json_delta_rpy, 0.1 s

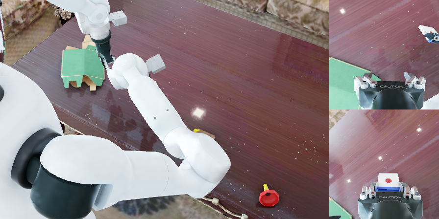R 562 36 65, 52 13 -84, -44 -80 -40, 60. L 536 199 65, 1 -7 -100, -49 -87 6, 88. Camera -165 -493 1064, 52 34 -78, 54 -84 0

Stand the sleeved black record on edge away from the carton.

{"right": {"position": {"x": 1.5, "y": -4.8, "z": 0.8}, "rotation": {"roll": 2.1, "pitch": 2.1, "yaw": -2.9}, "grip": 0.52}, "left": {"position": {"x": -2.5, "y": 5.1, "z": 0.5}, "rotation": {"roll": -0.3, "pitch": -0.1, "yaw": -4.0}}}
